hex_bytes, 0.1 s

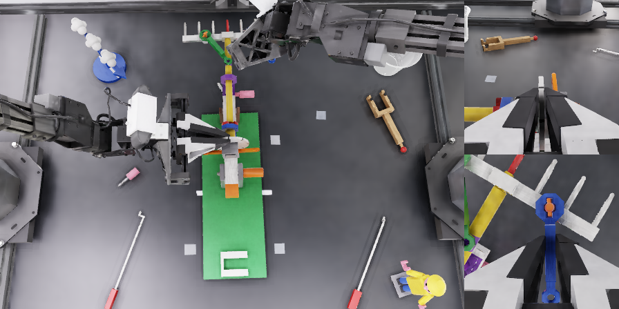R 44 667 414, -26 87 41, 83 -2 55, 7. L -25 668 225, 99 12 4, 4 -1 -100, 4. Camera 800, -1 96 29, 100 1 0

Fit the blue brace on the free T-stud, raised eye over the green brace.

8087F17FE7C17F485FFFF800800800800800800FFF
